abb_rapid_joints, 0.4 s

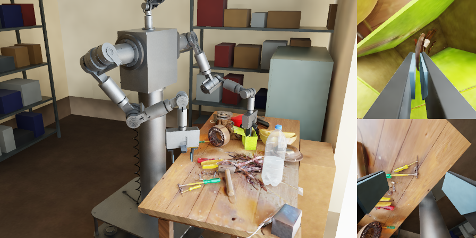R joints 115 -115 63 81 -10 -115 -99, 327 -207 184, 0 0 -100, -76 -65 0, 82. L joints -108 -73 114 -68 -23 79 -13, 423 490 75, 0 0 -100, -4 -100 0, 5. Torso joints 130. Base. Camera 995 -1390 879, -47 81 -34, 86 50 0
T_ROB_R: MoveAbsJ [115.4,-115.3,62.6,81.2,-9.5,-115.2,-98.8], vmax, fine, tool0;
T_ROB_R: g_MoveTo 82.0;
T_ROB_L: MoveAbsJ [-108.1,-73.5,114.4,-68.1,-22.5,79.3,-13.2], vmax, fine, tool0;
T_ROB_L: g_MoveTo 4.8;
Set_torso [130.0];
Set_base [0.0,0.0,0.0];

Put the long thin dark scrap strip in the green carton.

T_ROB_L: MoveAbsJ [-108.8,-74.9,115.0,-61.0,-22.2,73.8,-11.8], vmax, fine, tool0;
T_ROB_L: g_MoveTo 0.3;
